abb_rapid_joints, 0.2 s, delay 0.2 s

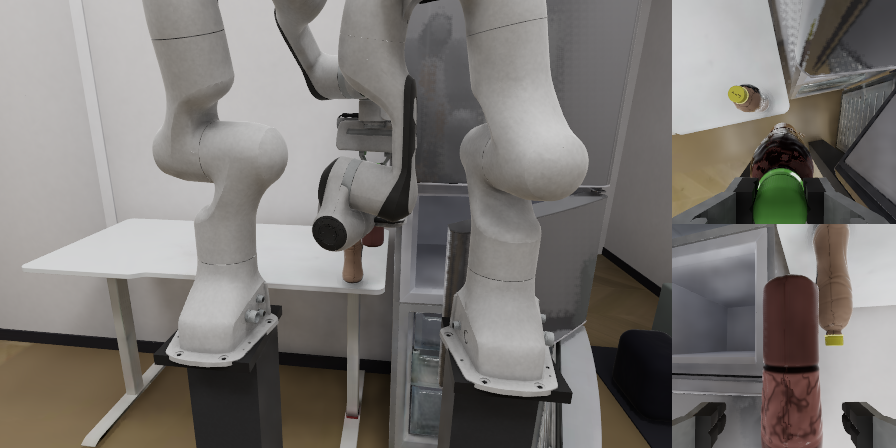R joints 105 12 -32 -160 -92 101 35, 285 -3 682, 98 -21 -8, 21 98 0, 78. L joints -13 -16 -23 -145 -8 130 26, 348 -9 781, 0 1 -100, -21 -98 -1, 29. Camera -703 -60 937, 95 14 -28, 14 -99 0
T_ROB_R: MoveAbsJ [105.5,11.8,-31.8,-159.6,-92.0,101.1,35.1], vmax, fine, tool0;
T_ROB_R: g_MoveTo 77.6;
T_ROB_L: MoveAbsJ [-13.1,-15.8,-23.4,-144.9,-7.9,129.9,26.5], vmax, fine, tool0;
T_ROB_L: g_MoveTo 28.8;

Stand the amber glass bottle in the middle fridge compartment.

T_ROB_R: MoveAbsJ [105.7,13.7,-32.1,-158.3,-91.8,100.8,35.3], vmax, fine, tool0;
T_ROB_R: g_MoveTo 78.0;
T_ROB_L: g_MoveTo 0.0;
